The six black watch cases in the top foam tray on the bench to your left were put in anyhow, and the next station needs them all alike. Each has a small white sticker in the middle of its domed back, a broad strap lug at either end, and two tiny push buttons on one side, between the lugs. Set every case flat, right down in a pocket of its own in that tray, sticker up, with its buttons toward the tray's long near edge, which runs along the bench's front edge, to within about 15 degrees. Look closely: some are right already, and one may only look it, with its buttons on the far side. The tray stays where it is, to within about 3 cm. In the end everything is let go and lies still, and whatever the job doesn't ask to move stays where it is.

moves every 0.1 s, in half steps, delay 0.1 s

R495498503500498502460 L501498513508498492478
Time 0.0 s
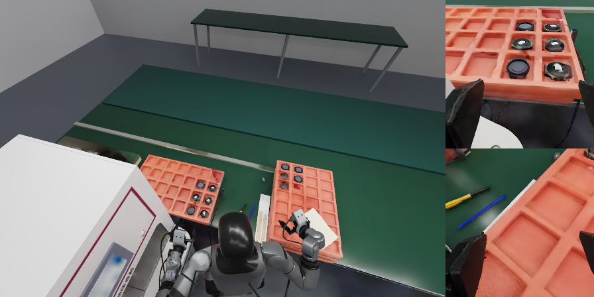C551 R581739329462561570590505544080e586731265 L458740324515531594599501484080e453701240

R490494506501496506460 L503498523516494485478
R488494505498496508468 L502500527519492482488
R490494506499496506487 L500504525515492481500
R491496504499496506500e508486500 L502504527515494481500
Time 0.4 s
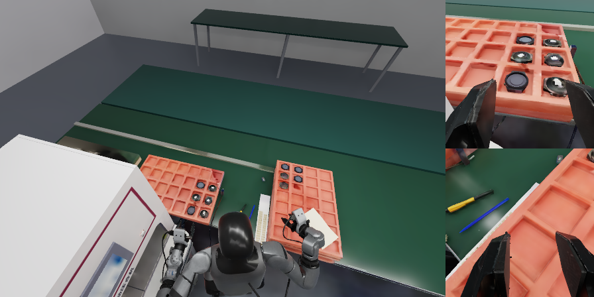C551 R580738330460560569589508545036e586731266 L458739328514520597599495486058e451708241

R489496504499494506500e509486498 L503504530515492481500
R491494504499494504500 L503504523510494484500e485532519
R493492504501496504500 L503506523507494487500e485526521
R493496504 L502504525507494487500
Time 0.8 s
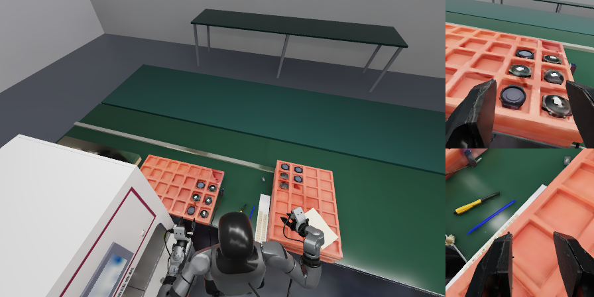C551 R579737331455559567587511548034e588730267 L459739333513511599598486489058e449717244

R493496504499498504500 L503502531510494486500
R493496503 L503504530508494485500
R493496503499496504500e507488497 L503506530506494485500
R498498501e506486493 L502508519502496490500
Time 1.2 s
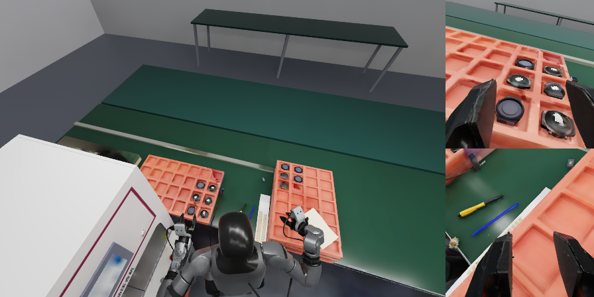C551 R577737332453558567586513549034e588729268 L459738339509503600598480491058e447723248

R495496503 L504508519500496492500
R495494505501498502500 L505506524499496494500
R495496505 L507504532500496492500
R495496503500498502500 L505506532500496492500
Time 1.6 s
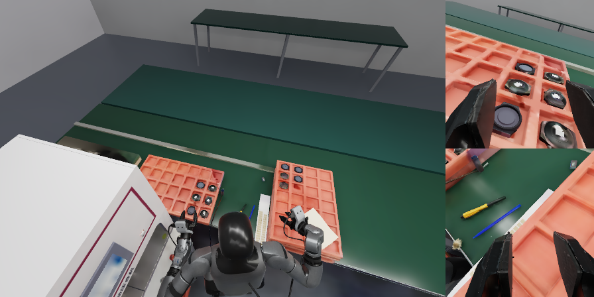C551 R577736332452557566586515550034e589728267 L459739343507501600597475494058e447728251

R495496503500498502500 L505508532500496492500
R495496503499496504500e507486497 L505508532500496492500
R495498503e506486493 L505508522499498494500
R495496503 L505508522495498495500
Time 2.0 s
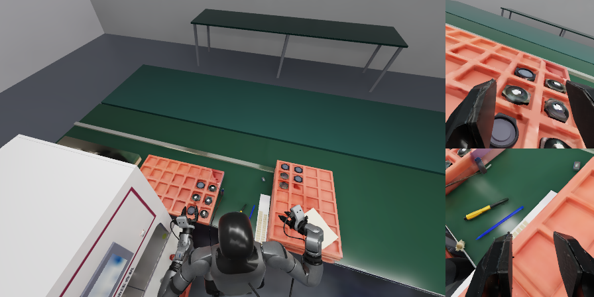C551 R576736333450557565585517551034e589728268 L460740349504500600595470496058e446733257

R493494504501498502500 L506506526495498497500
R495494503 L509504533492498498500
R495496503499498504500 L509506533492498498500
R495496503 L509506533492498498500
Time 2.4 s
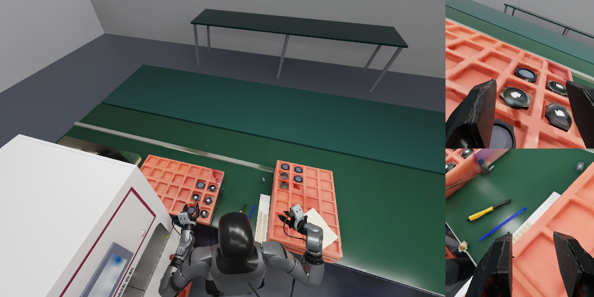C551 R575735333448556565584518551034e590727268 L461741354502504600595468499058e446736262

R495496505499496504500 L507506532492496498500
R495496503e505488495 L505504522494498499500
R495496503e505486495 L507506522492498500500
R493494503501498502500 L506504528489498502500
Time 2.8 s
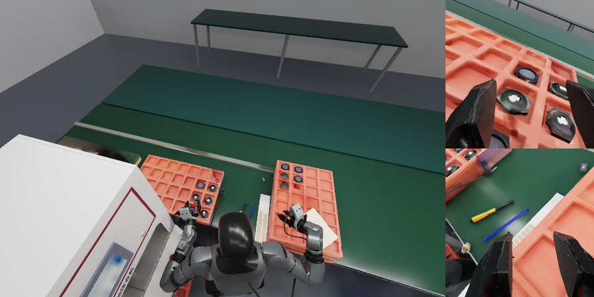C551 R574735334446556563583520552034e591726269 L461743358500508600594467502058e445738267

R493494504503498505500 L508502535489498504500
R495494505 L507506532487498503500
R495494505501496504500 L507508532485498503500
R495494505 L505506530485498503500
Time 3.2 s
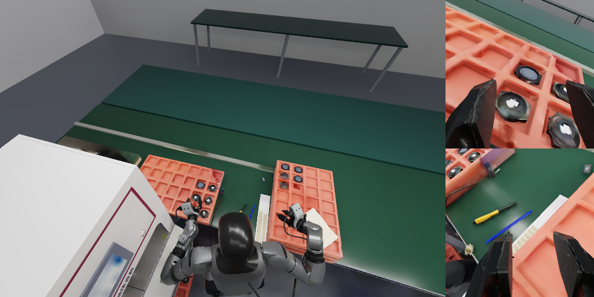C551 R573735334445554563582522553034e591725269 L462744364498514599594468506058e445739273

R493494504499496504500 L507506532485498503500
R491494504499496504500 L505506532483498504500
R491494504499496504500e506488501 L506504534482498506500
R491494504499496504500e506486499 L505506532482500506500
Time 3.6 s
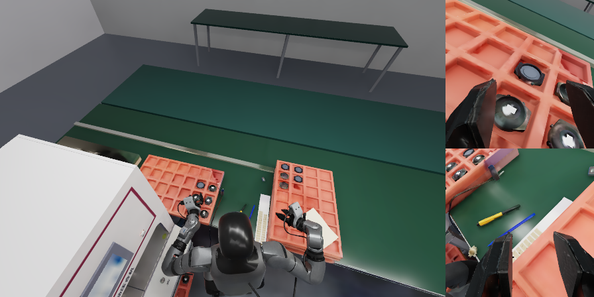C551 R572734335442553562580524554034e592725270 L464746370496526597595470511058e444740282

R493494504 L504506526485500505500
R492492506501496504500 L502504525484498506500
R492492506501496506500 L503502530482498506500
R490492506501496506500 L504502534480498508500
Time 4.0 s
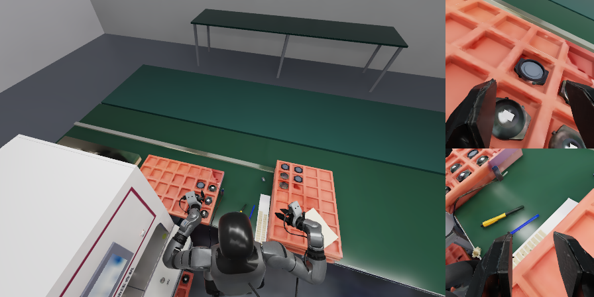C551 R571734336439552560578527556034e592724271 L465748375495536593596475515058e444739290

R491494504 L503504530480498506500
R491494504499496504500 L504504528480498508500
R491494504499496504500 L504504528480498508500
R491494504499496506500 L504500528482498506500
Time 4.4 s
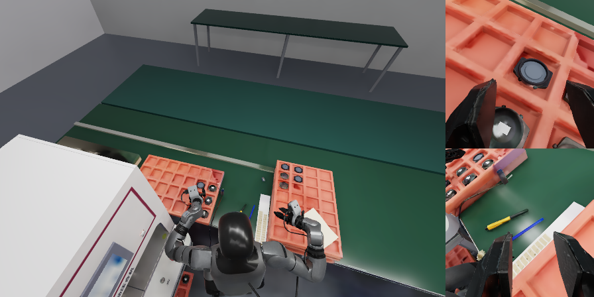C551 R569733336437551559577529557034e593723272 L466750379492548588596481519058e446737298

R491494504499496506500e506488501 L502502525482498506500
R495496505e506486499 L502496519489498504500
R493494504 L502494519491498504500
R493492504501498502500 L502492519491498504500
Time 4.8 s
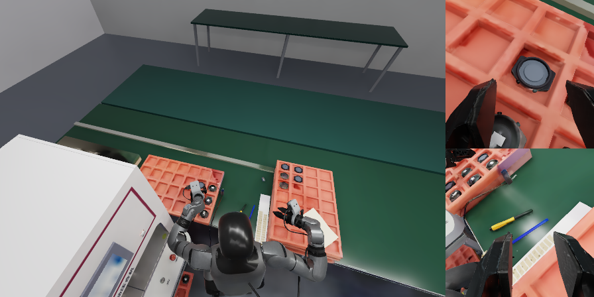C551 R568733337435550557575532558034e593722273 L466753382489556582596486522058e448735305

R493492504501498504500 L503488523490498506500
R493494503 L503490521491500504500
R495494503499498504500 L502490519491500504500
R495496503 L502488517493500503500
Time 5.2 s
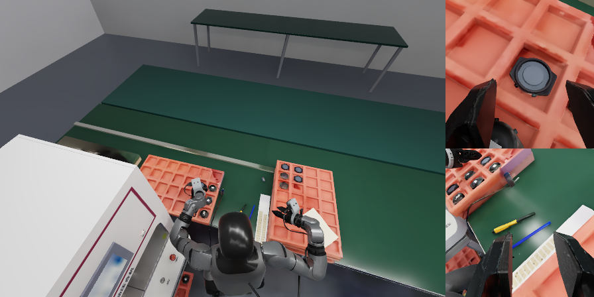C551 R567732337433549556574534558034e594722273 L466754385487562577597491524058e450733309

R495496503 L504486517495500503500
R497496503 L503484515
R498494501501498502500 L503482515498500501500
R495494503 L503482515498500501500
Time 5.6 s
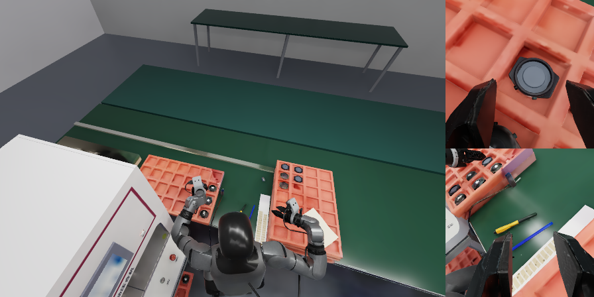C551 R567733338433549556573535558034e594722274 L466755386486566574597494525058e451732312

R495492503 L504480517498500501500
R493492503501496502500e504488501 L504484517497500503500
R495494503e504486499 L504482517497500503500e521492524
R495494505 L504482517495500503500e521492524
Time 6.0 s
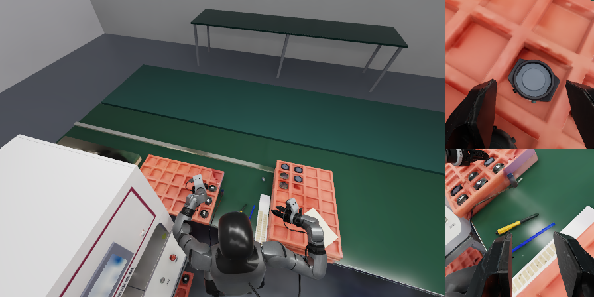C551 R566732338431548555572536559034e594722274 L467756387484569571597496525058e453731314

R495492505501498504500 L500478518497498503500
R495492503 L495474521499496504500
R495492503 L499478520499498504500
R495494503 L500478518
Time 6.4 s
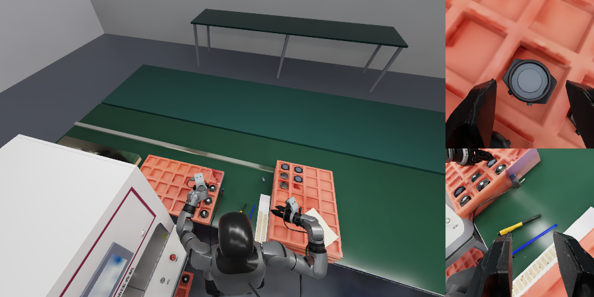C551 R565732338430547554571537559034e594721274 L468757388483573566597498526058e456730317

R497494503 L499478512
R498494501 L502476511
R498494501 L504474511
R500494502 L503474513
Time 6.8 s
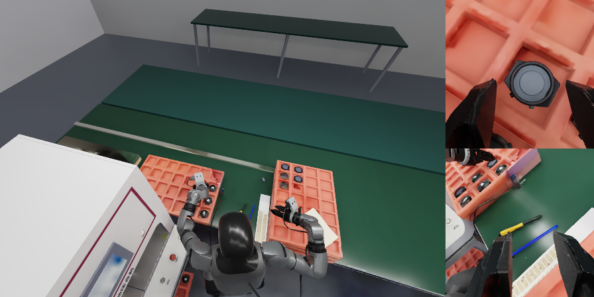C551 R565732339430547554571538559034e594721275 L467757389482574565596500527058e457729318

R500494502 L502480509
R500496500 L501486506
L500492502
L500494502
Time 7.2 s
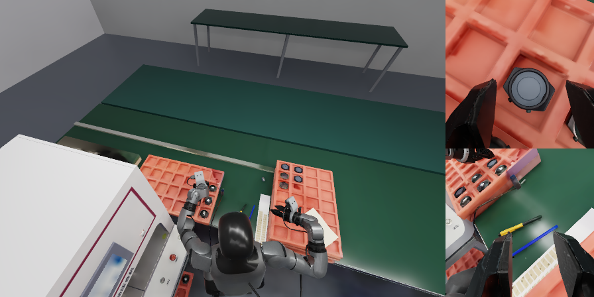C551 R565732339430547554571537560034e594721275 L468755390482572567597500526058e457728319

hold
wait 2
R493498503499496504500 L500498498494512509500
R486496507498494508500 L503496495487524520500
R483496510495494511500 L505500489483532529500
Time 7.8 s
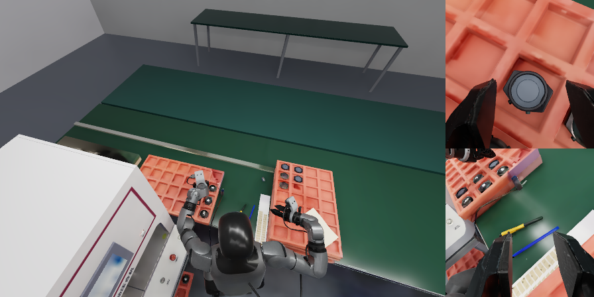C551 R564731339429546553570538561034e595721276 L468753390483572567597502522058e457727319

R484498508493494511500 L504510484479536530500
R484500508493496511500 L502512484480536530500
R484500508493494511500 L500512484480536530500
R482500508493494511500 L500512484480536530500
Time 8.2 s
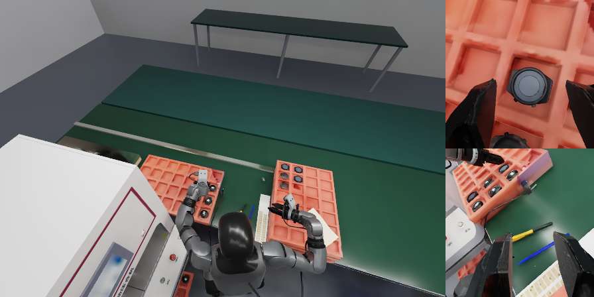C551 R561730341423541549564544563034e595721279 L470752389485576564598521497058e456720322

R482500508492494508500 L500510484480534530500
R480500508492494508500 L499508485481534528500
R482500508492494508500 L497510485481536528500
R482500508491496510500 L495508486483536529500
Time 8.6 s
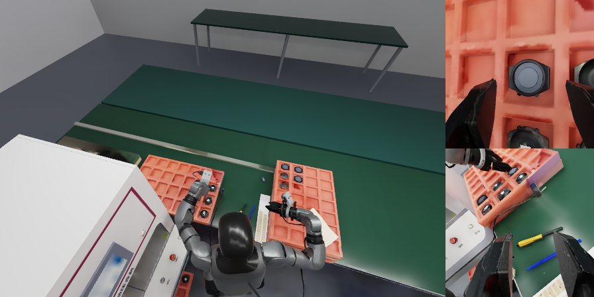C551 R557729342419539544559549564034e595721283 L471752387487579560590535473058e456715323

R482500508491496510500 L497510485485536529500
R480500508491494510500e503490515 L497510485485536529500
R480502508492494508500e503490515 L497508487485536527500e498458500
R479500509494494509500 L495508488485536527500e498456500
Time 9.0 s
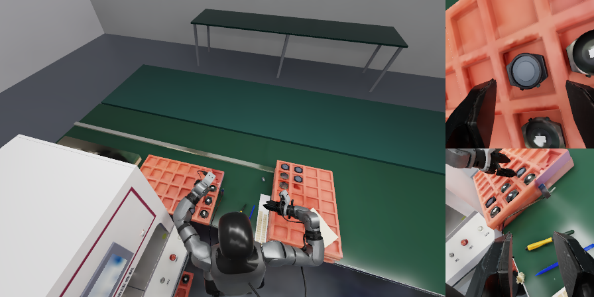C551 R554729344416536540554555564034e595720286 L473752384488582556574545450058e456708324

R481498510493494511500 L496512489484536525500
R481498510493494511500 L497514487484538525500
R481498510491494510500 L496508491486538525500
R479500509492494508500 L494506490488538526500
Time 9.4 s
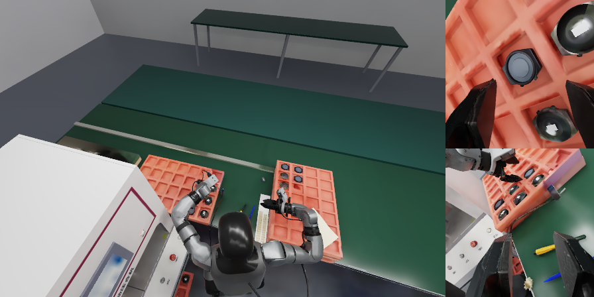C551 R551728345412532535547561564034e595720290 L474753382490585551553548430058e456701323

R479502509492496508500 L496504493488538524500
R480502508492496508500 L494506492489538522500
R480500508492494508500 L495504495491540522500
R478502507492494508500 L495504495491540522500
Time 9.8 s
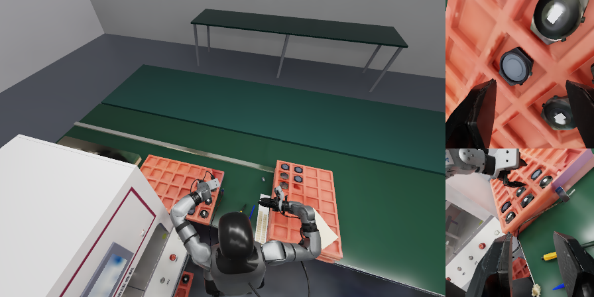C551 R547728347410529532543565563034e595721293 L475753379491588547528548417058e456697323

R478502507489494510500 L497502495491540522500
R478502507489494510500 L497502495491540522500
R477502509490494508500 L495502495491540520500
R478504507490494508500 L495502497491540520500
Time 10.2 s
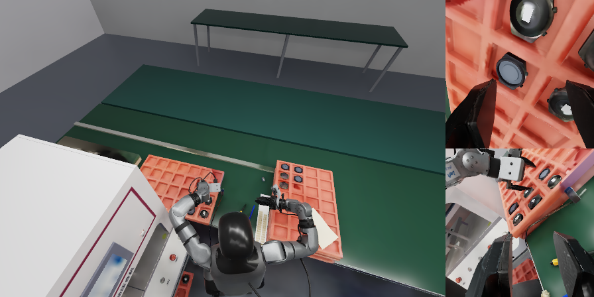C551 R544728349407526528538570561034e594721297 L476753377493590544503544410058e455694322

R478502507492494508500 L497502497491542519500
R478502507492494508500 L497502497491542519500
R476502507492494508500 L497500497491542519500
R476502507490494508500 L494500499491542519500
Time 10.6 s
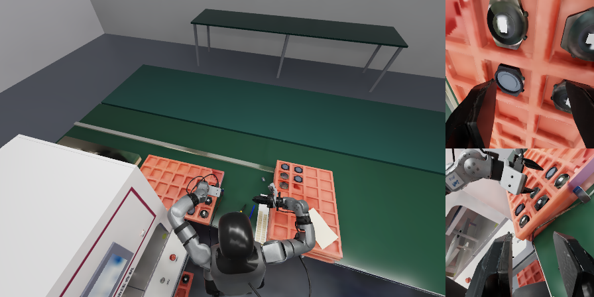C551 R540729350405523524532574559034e592722300 L477754375495592540475537411058e455692320

R476502507490494508500 L494500499493542519500
R476500507490494508500 L494500499494540517500
R474502506490494508500 L495500497494540517500e492506498
R474502506490494508500 L494500499492542515500e494508499
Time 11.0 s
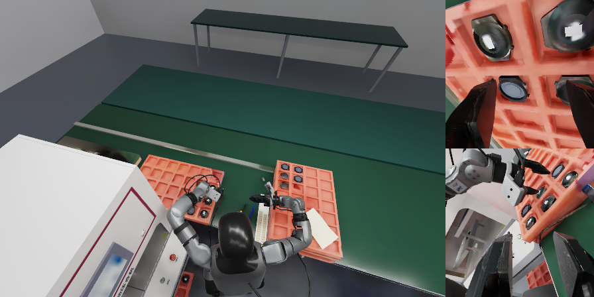C551 R536729352404519519527579555034e590724305 L478755372496594535445527421058e454691320

R476502507490494508500 L496500499493542513500
R476502507490494508500 L499504496492544515500
R474502506492492508500 L497508493490542514500
R474502506492492506500 L496508493490542514500
